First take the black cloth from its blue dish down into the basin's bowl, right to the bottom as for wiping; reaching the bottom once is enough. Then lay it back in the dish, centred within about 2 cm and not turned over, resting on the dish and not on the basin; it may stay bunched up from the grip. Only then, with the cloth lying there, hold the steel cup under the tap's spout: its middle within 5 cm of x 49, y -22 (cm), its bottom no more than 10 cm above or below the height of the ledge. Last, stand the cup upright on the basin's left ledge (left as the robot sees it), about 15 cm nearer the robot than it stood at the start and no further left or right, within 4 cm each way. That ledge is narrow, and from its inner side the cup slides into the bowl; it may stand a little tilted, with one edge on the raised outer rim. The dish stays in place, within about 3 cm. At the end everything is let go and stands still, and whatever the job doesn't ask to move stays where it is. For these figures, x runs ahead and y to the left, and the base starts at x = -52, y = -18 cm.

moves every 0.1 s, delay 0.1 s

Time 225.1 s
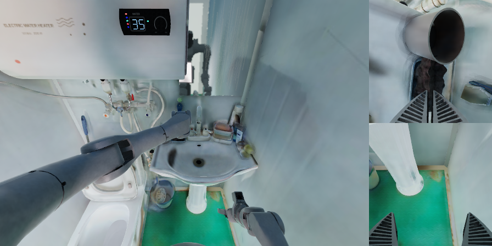C533 R567713353501587548600500499119e555606236 L492637435495573569494431572013e446556319 E500533

L496501492505500501514
L496500495504500501507
L497499496503500501500
L498500497503500501500
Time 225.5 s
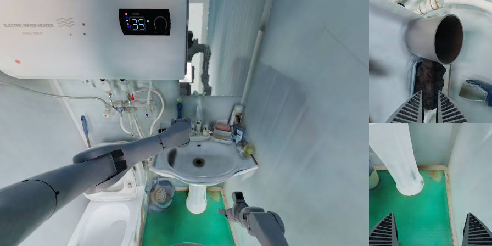C533 R567713353501587548600500499119e555606236 L491637433494569572495428569022e442561317 E500533

L498499498503500501500
L498500497503500501500
L498498498503500501500
L498499497503500500500
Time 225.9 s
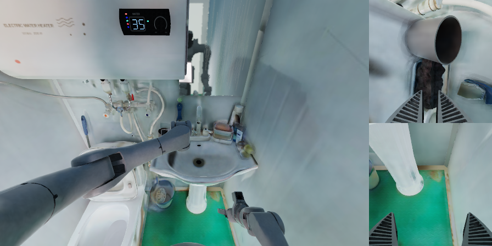C533 R567713353501587548600500499119e555606236 L491636432494567574495426567022e441562316 E500533

L498499498
L497500498502500501508
L498498499502500501508
L498499498502500501500
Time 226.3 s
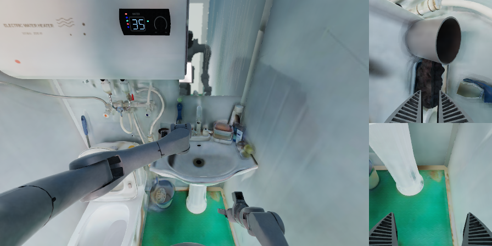C533 R567713353501587548600500499119e555606236 L491636432494565576495424565029e440564315 E500533

L498498498503500501500e497512493
L498499497503500500500e497513492
L502504493502501500500
L500500496
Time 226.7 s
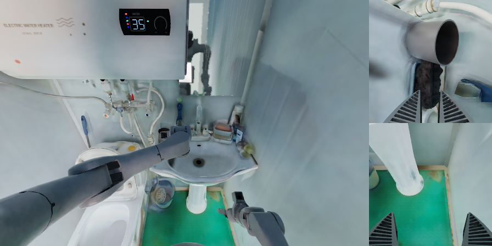C533 R567713353501587548600500499119e555606236 L491635431494562578496422562029e439567313 E500533

L498499498
L498499500
hold
hold
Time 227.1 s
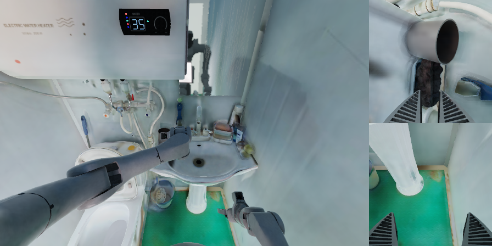C533 R567713353501587548600500499119e555606236 L491635430494562578496421562029e438568313 E500533

R500499494 L498498495502502502540
R500499488 L497496489503504504540
R500500484 L496497486502504505526
R500501488 L496498491501503504509
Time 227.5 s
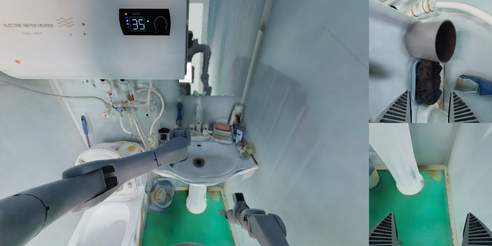C533 R567713349501587548600500499119e555606233 L491634427495560580503420560070e436568312 E500533

R500501488 L496496494502502503504
R500500486 L497494494503503503500e491506494
R500500484 L497495491502503504500e490506493
R500500484 L498500488501504504500
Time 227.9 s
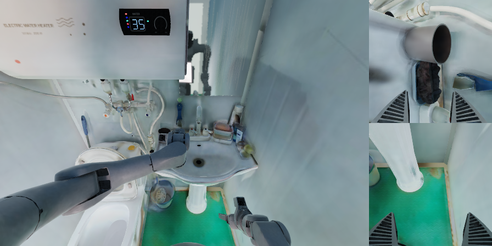C533 R567713344501587548600500499119e555605228 L490632424495557582509418557073e432569311 E500533

R500500483 L499499489501504504500
R500500483 L497498491502503504500
R500500486 L497495494502503503500
R500500487 L497495493501503503500
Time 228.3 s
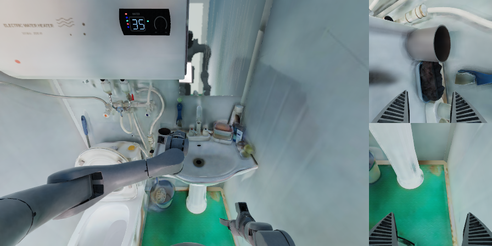C533 R567713339501588548600499499119e555604223 L490632420497556583516418555073e429569309 E500533

R500500486 L497495492502503503500
R500500484 L498494492503503503500
R500500484 L497495492502503504500
R500500485 L497497492501503503500
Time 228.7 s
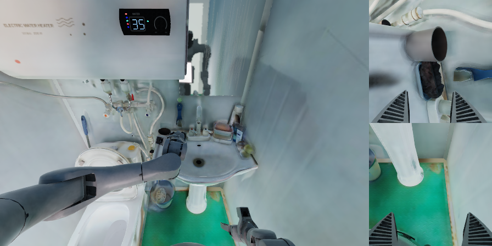C533 R567713333501587548600499499119e555602218 L489631416498554584523418553073e426569308 E500533

R500500487 L497494494502503503500e492501496
R500500488 L498496494502503503500
R500500490 L499500493
R500500491 L499499494501502502500
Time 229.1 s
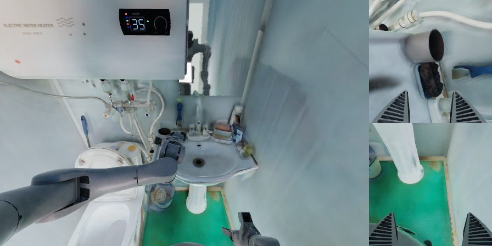C533 R567713329501588548600499499119e555601214 L488629414499552585527418550073e423568307 E500533

R500500492 L499498494501502502500
R500500492 L498498495501502502500
R500499493 L499497497
R500499493 L499498497501501502500
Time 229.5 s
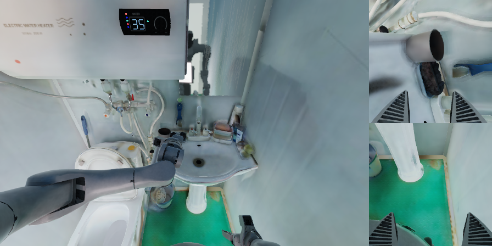C533 R567713326501588548600499499119e555600212 L488629412500551586530418549073e421568307 E500533

R500499494 L500497496
R500500495 L499496497501501501500
R500500495 L499496498
R500499495 L499497498501501501500
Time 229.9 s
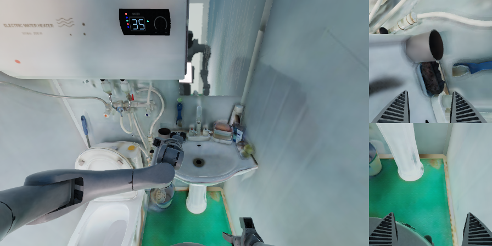C533 R567713324501588548600499499119e555599210 L488629411500551586532418548073e421568307 E500533

R500499496 L500498498
R500499497 L500498498501501501500
R500500497 L500498498
R500500497 L499498498501501501500
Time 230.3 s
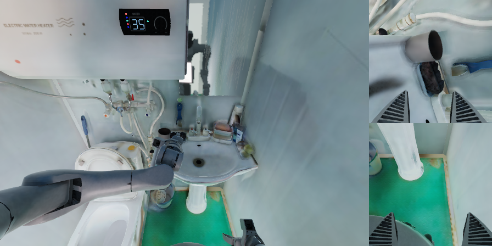C533 R567713323501588548600499499119e555598209 L488628410500550587534418547073e420568306 E500533

R500499497 L499498498
R500499497 L500498499
R500499497 L500498499500505507500
R500500497 L500498499500508513500
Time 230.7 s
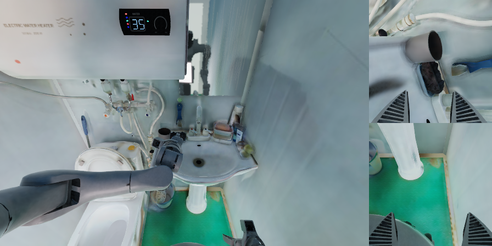C533 R567713322501588548600499499119e555598208 L488629409501550586539420546073e419566307 E500533

R500500497 L499495502501509515500
R500500497 L500494504502509515500
R500499496 L499495503502509515500
R500499497 L498496503501509515500
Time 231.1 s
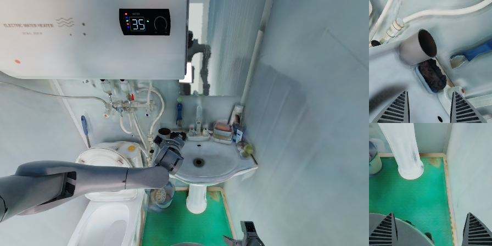C533 R567713321501588548600499499119e555597207 L488629409502550586563433538073e419559310 E500533

R500499498 L497496503501505511500e501482509
L498495503502513524500e508459521
L501492505503523540500
L501478513505528545500
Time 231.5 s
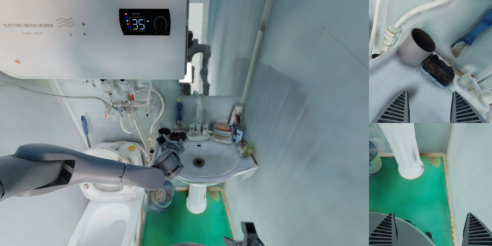C533 R567713320501588548600499499119e555597207 L487636405501553585588459525073e424546316 E500533

L503469518506530548500e554407527
L507471517506529547500e559422514
L513475513505529545500
L509485507503529546500
